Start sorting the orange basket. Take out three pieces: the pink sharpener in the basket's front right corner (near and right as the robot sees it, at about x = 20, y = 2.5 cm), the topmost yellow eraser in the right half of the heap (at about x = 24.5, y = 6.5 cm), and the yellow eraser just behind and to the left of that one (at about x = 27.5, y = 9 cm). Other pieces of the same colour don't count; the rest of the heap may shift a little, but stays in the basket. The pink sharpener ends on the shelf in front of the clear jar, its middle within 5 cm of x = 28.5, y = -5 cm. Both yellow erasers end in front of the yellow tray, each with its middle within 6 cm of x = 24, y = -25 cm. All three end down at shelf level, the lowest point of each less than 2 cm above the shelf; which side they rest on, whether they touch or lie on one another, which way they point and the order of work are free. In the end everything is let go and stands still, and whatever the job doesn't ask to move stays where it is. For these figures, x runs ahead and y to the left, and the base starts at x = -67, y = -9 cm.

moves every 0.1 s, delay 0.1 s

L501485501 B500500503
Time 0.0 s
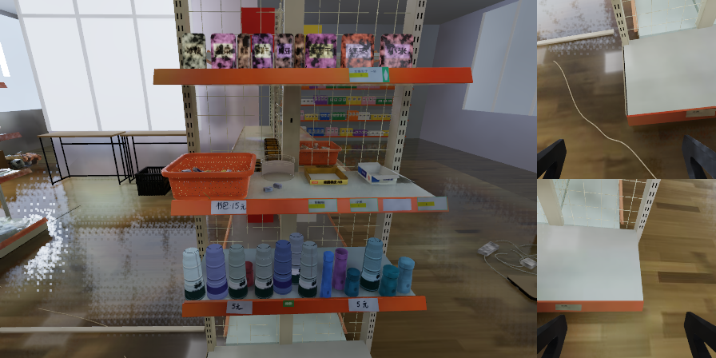C519 R586681366509558581599485500089e578656213 L443689362492562578599516498090e450656211 E500518

R504499500 L503470500500499499500
R504499500 L505451502500499498500
R503499500 L505442503500499497500
L506436505501499497500
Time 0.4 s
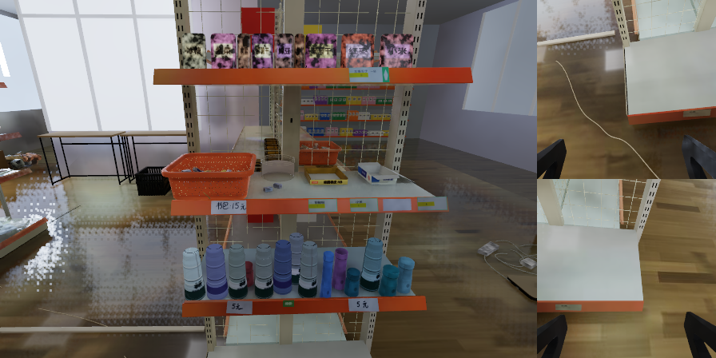C519 R586681366509558581599485500089e578655213 L444677362491563577599516498090e450655212 E500518

L506436505501500497500
L505442502502500497500
R500498500 L503460502499499499500
R500495500e500499500 L499456502497499500500e377462530
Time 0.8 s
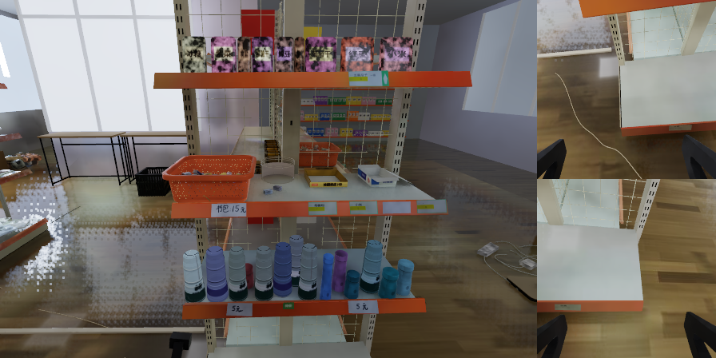C518 R588686366510559580599485499089e578657214 L449659365495560580600510499090e446656218 E500518

Re501505500 L498445502496499500500e370458543
R500504500 L500428502496499500500e367446555
R500507500 L502410501496499499500e374436563
R500503500 L500422498496499500500e388437556
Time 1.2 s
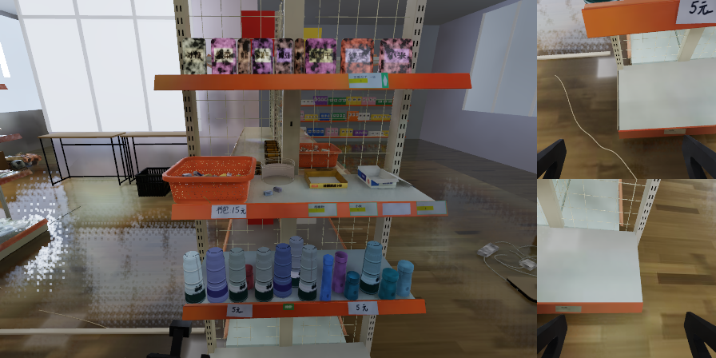C519 R585688368510558581599485499089e575661215 L447655368496560580600507499090e424655225 E500518

L500415496495499500500e402437559
L500408495495499500500e420440559
L499424495495499501500e439451548
L499419497499502500500e454449540
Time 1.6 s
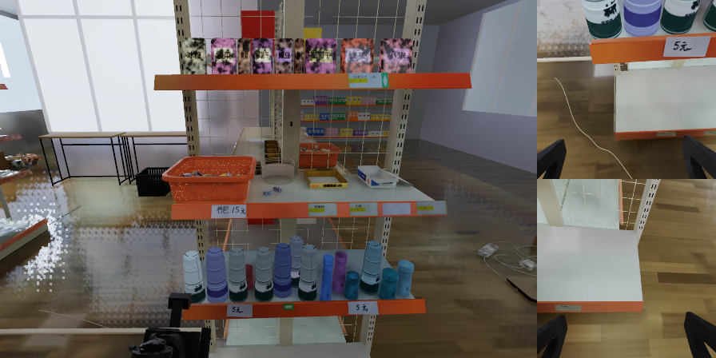C519 R585689368510558581599485499089e575661215 L449637369498562579600504500090e406644237 E500518

L498441498498500502500e475458522
L498445502502501501500
R500495500 L501468501500499500500
R500496501 L506487498496499500500
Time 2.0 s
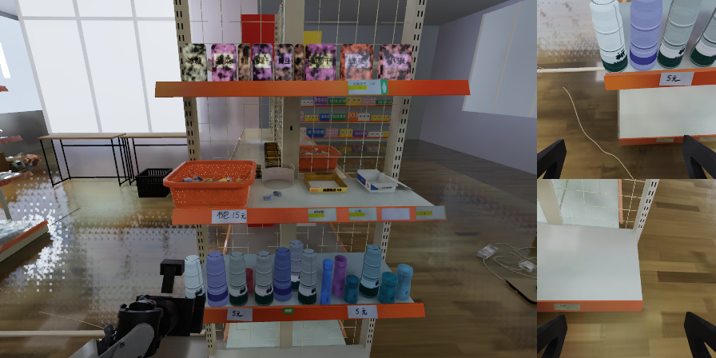C519 R588691369510558581599485499089e577658216 L450615371498560580600505499090e398632247 E500518

L506472499499501499500
R500502499 L505475499497499499500
R499504499e496465503 L502461501500500499500e503466502
R499505499e496460505 L501468501499499500500e508466498
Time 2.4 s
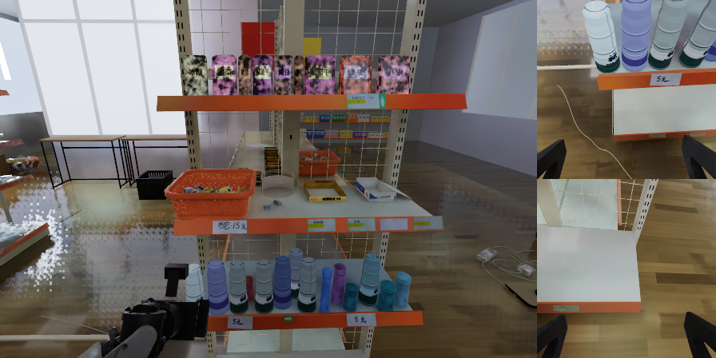C518 R591700371509558581599485500089e580659219 L454619371499562578600503499090e402634248 E500518

Re496458506 L501480500497497501500e512469494
R499498501e496458508 L502468500499499500500e509465498
Re496458509 L504472499497498500500e510466497
Re496457509 L504460501498501498500e503459502
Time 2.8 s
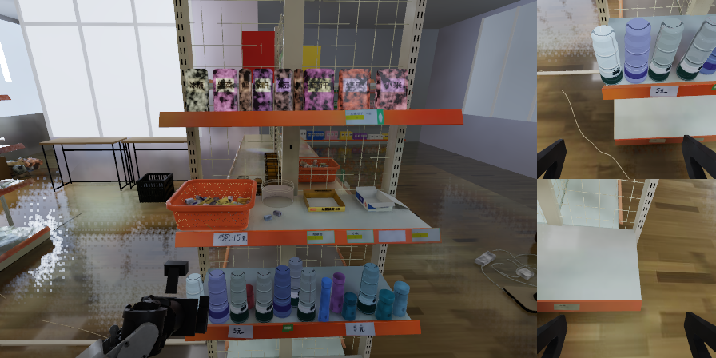C518 R587708370509558581599485500089e576658219 L451616371499561579600502500090e400633248 E500518

R500504499e497457510 L502470500496498500500e507463499
R499503499e497457511 L502458502499500499500e502458503
R499502499e497457512 L500468502499499501500e507463499
Re496457514 L502481500496497501500e511468495
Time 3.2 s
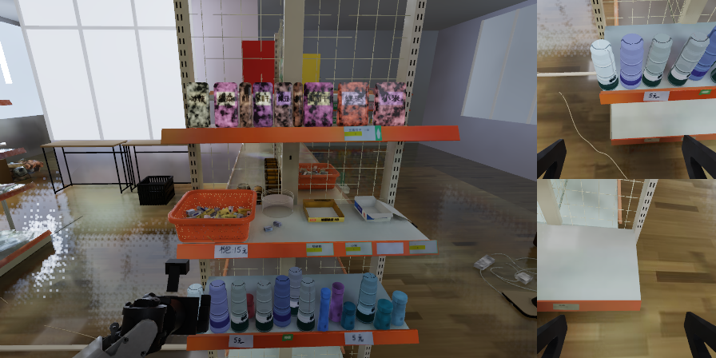C518 R587714372510559580599485499089e574654223 L451611374502562579600500498090e398628251 E500518

R500503500e497457516 L500468503497500500500e501458502
R500503499e497456517 L502472501496499500500e503460500
R500502499e497456518 L500460503497501500500e494450505
R500502500e497456520 L496465503497498502500e500457502
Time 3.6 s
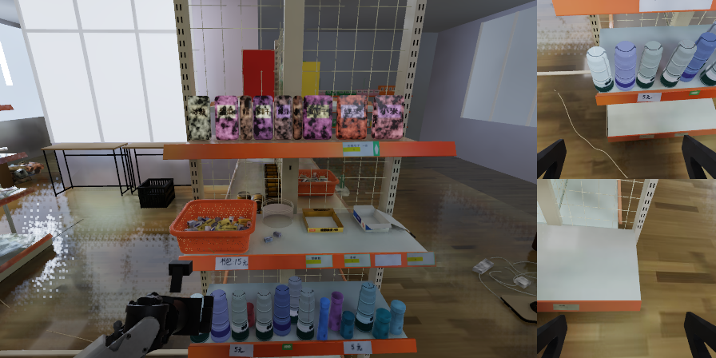C519 R587730370510559581599485499089e574660225 L452620372503564577600499497090e397633250 E500518

R499503500e497466516 L495456508495503501500e475438517
R500503499e498476512 L489446513493507502500e455418530
R500502499 L484438518490513502500e437392539
R500504499 L470418528492514503500e429368542
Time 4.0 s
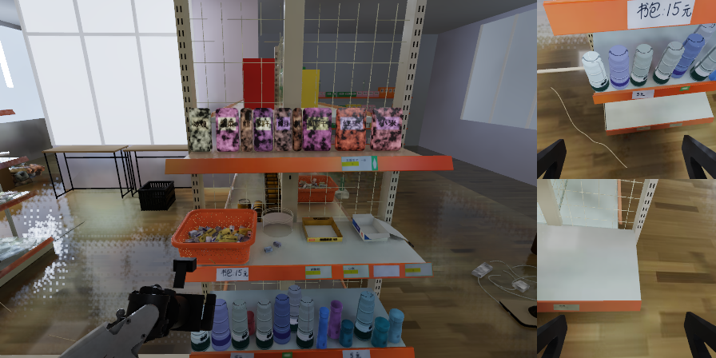C518 R584734370511559580599485497089e567656228 L451614376510568572599498488090e385621258 E500518

R500508498 L475435522493512503500e439384533
R501507499 L475437520491514502500e441376528
R500503499 L470430521490514502500e442358524
L469437518491512502500e449373518
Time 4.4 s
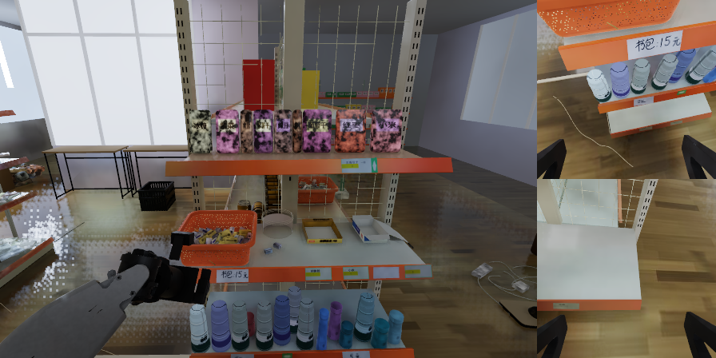C518 R589744362510559580599485499089e574662222 L455610372513570570598500482090e382611256 E500518

L467442516492509501500e456387512
L465445514494506501500e461401508
L465452511495504501500e466414503
L467460508495503500500e472428500
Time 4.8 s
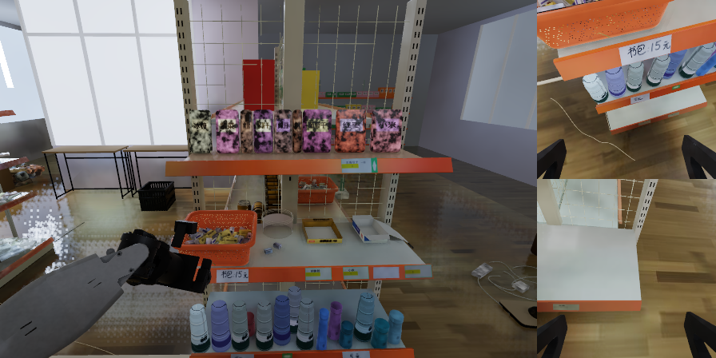C518 R589743363510558581599485499089e574662223 L455605374517573567597501474090e377597260 E500518

L471466506496502500500e477442498
L474471505e483456497
L480476504e488469497
L486483503e493482498
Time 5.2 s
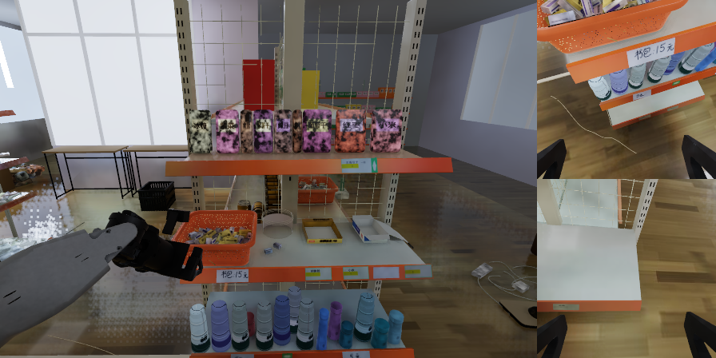C518 R589744363510558581599485499089e574662223 L450599376519575563596500472090e372585261 E500518

L493489502
L499496500
L502503498
L502502498
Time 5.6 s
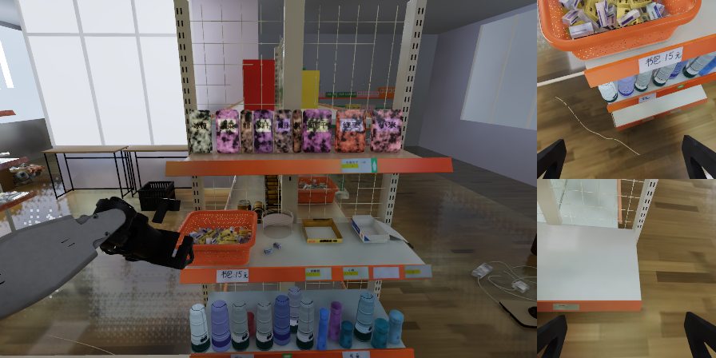C518 R589744363510558581599485499089e574662223 L446594377518574565596500473090e370580260 E500518

L502501499
hold
hold
hold
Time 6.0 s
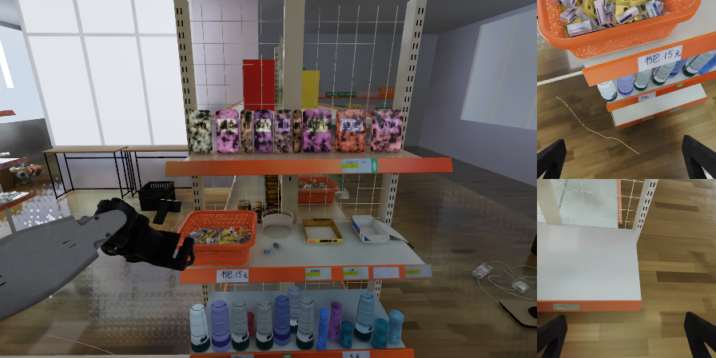C518 R589744363510558581599485499089e574662223 L446595376518575564596500473090e370580260 E500518

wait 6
L500498500
hold
B505499500
L500498500 B509498500
L500498500 B514497500
L500498500 B517496500
B518496500
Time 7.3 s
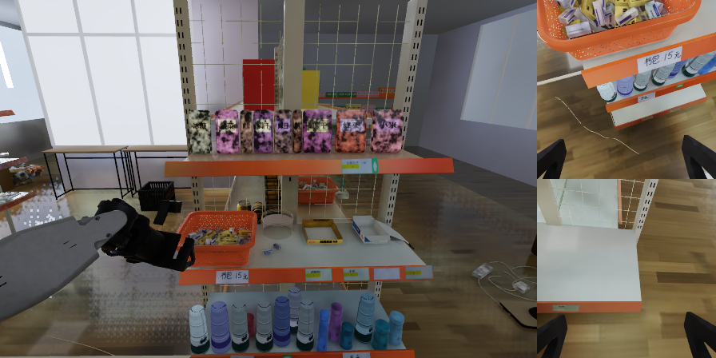C518 R589744363510559580599485499089e574662223 L446595377518575564596500472090e371580260 E500518

B518495500
B518495500
R500498501 B519495500
B519495500
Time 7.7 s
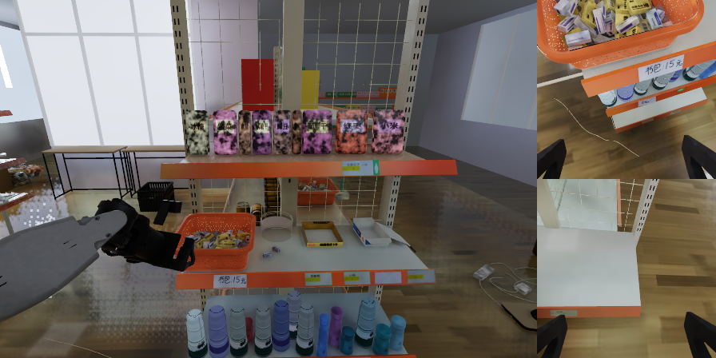C518 R591741372508559581599485501089e579659231 L448592382517575564597500474090e374578265 E500518

B519496500
R500498500 L500498500 B519496500
B518496501
B518495501
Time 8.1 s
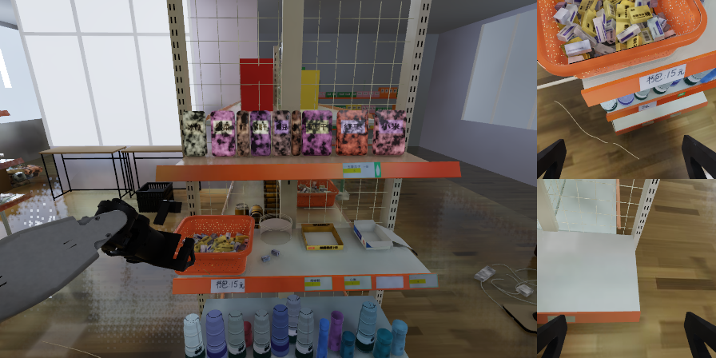C519 R589743369510559581599485499089e575661229 L447594382518575564596500473090e371580265 E500518

B518495500
B518495500
L499498500 B519495501
R500498500 B519495501
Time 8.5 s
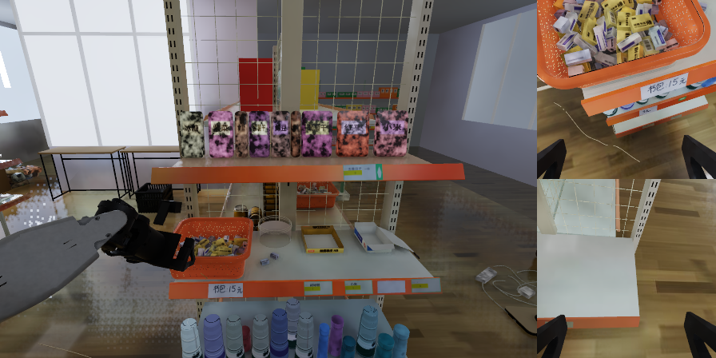C518 R588741369510559581599485500089e575659229 L446592382518575564596500473090e370578265 E500518

B519495500
B519496500
B518496501
B514497501
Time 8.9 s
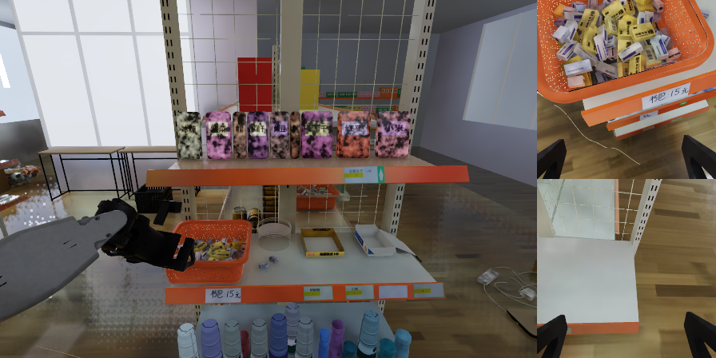C518 R590743372509559581599485500089e576661231 L447594384518575564596500473090e372580267 E500518

B509497500
B505498500
hold
hold
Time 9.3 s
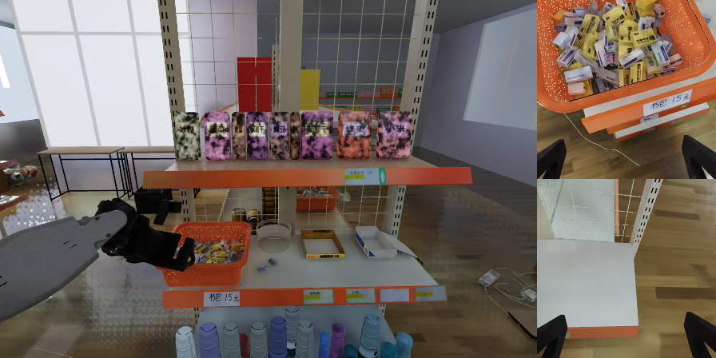C519 R587743368510559581599485499089e573661228 L445594381518575564596500473090e369579265 E500518

hold
L507500512502498500470
L513501523504496499470
L521501531506495498483
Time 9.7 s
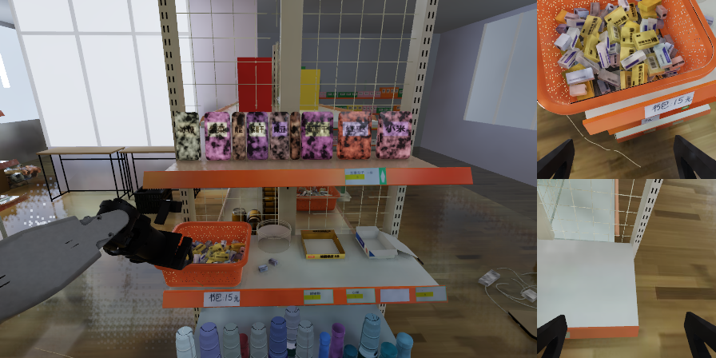C519 R587743368510559581599485499089e573661228 L445594384517574565597500475067e370580266 E500518

L524502532506496498500e517495527
L522501531505496499500e515489525
L520498534506495499500e518490527
L518486538508493498500
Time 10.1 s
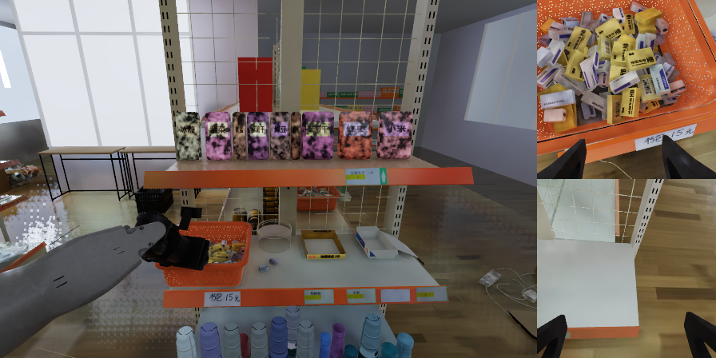C519 R587743368510559581599485499089e573661228 L453602394514571569598500480058e377582276 E500518

L518492534506493499500
L521508529502492499500
L519515527500490499500e526499527
L518515523499491499500e524495524
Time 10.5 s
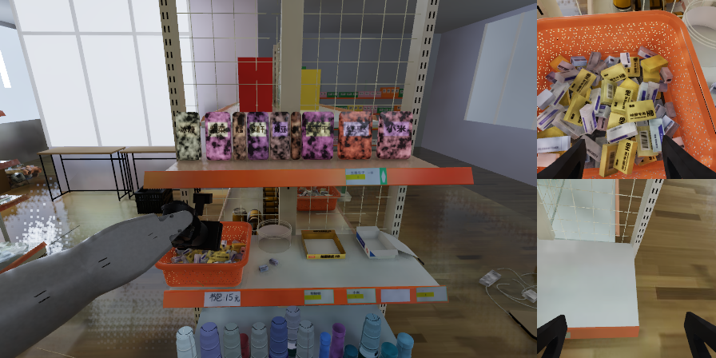C519 R587743368510559581599485499089e573661228 L458600408505565575600500493058e386583285 E500518

L512506514500495500500
L507493514501495499500
L503499513499494499500
L503507512498495500500e511489512
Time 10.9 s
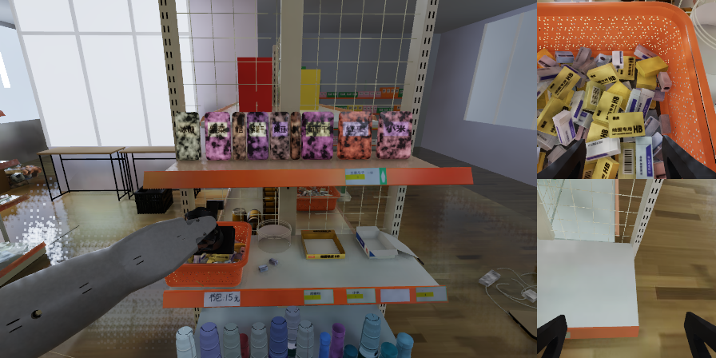C519 R587743368510559581599485499089e573661228 L463605413499567574600500501058e393583292 E500518

L506507509498497500500e508486511
L505499507499497500500
L503491508499498498500
R501498501 L501497506497499499500
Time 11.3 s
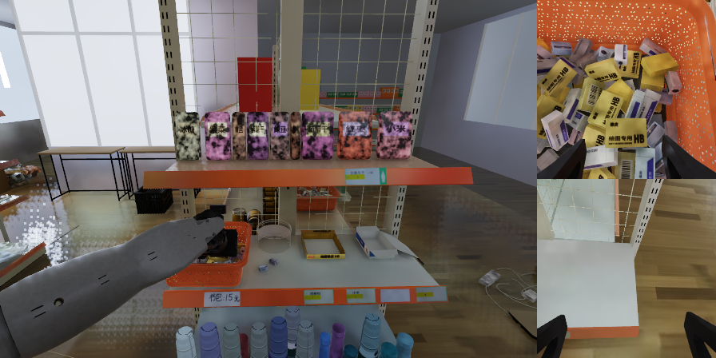C519 R587743368510559581599485499089e573661228 L464610416495570571600501506058e396581295 E500518

L500504504496499500500e502484506
L501505503496500500500e502482506
L501496505
L500488506
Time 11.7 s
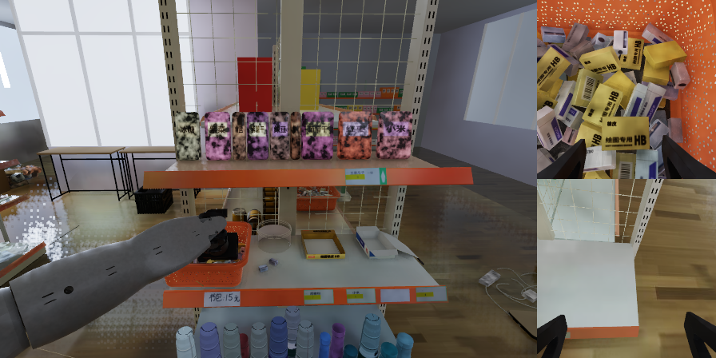C519 R587743368510559581599485499089e573661228 L464614417495575566600501507058e397578297 E500518

L500493503
L501497501
L500497500
L500497500
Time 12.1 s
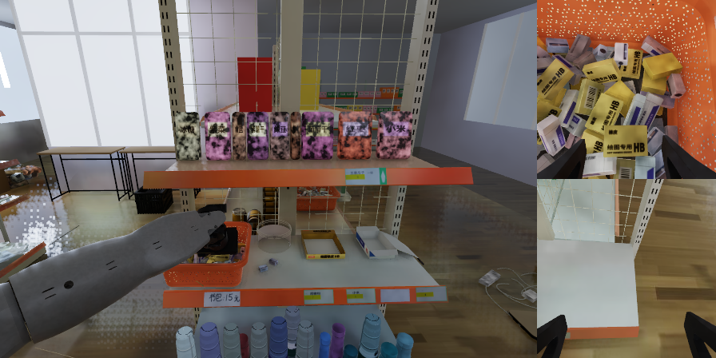C519 R587743368510558581599485499089e573661228 L464612418495574567600500507058e398577298 E500518

L501498500
L500498500
L500498500
L500498500
L500498500
L500498500
hold
hold
L500498500
hold
L500498500
hold
L500498500
L500498500
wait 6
L499502504498499499500
L499506507496499499500
L500508507495499500500
L502506505496499500500e507489507
L503504503e504486505
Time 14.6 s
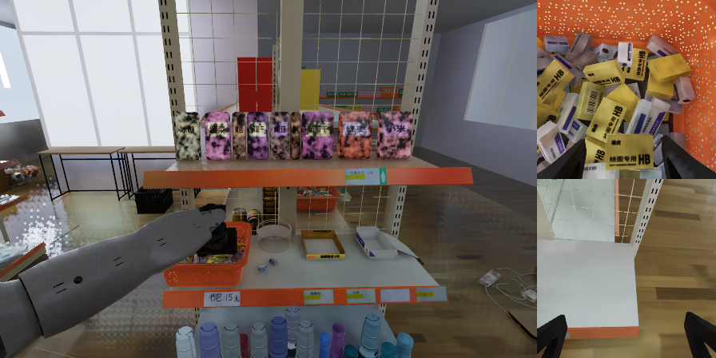C519 R587743368510559581599485499089e573661228 L463615420494577564600500508058e400577299 E500518

L501499504499500499500
L501497504499499498500
L500500502
L502504501
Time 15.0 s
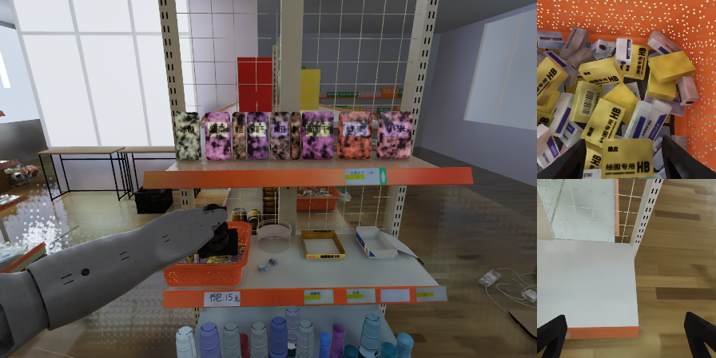C519 R587743368510559581599485499089e573661228 L463616421495578562600500509058e401574301 E500518

L502506501498500500500e503492503
L501505500e502490503
hold
L501492502
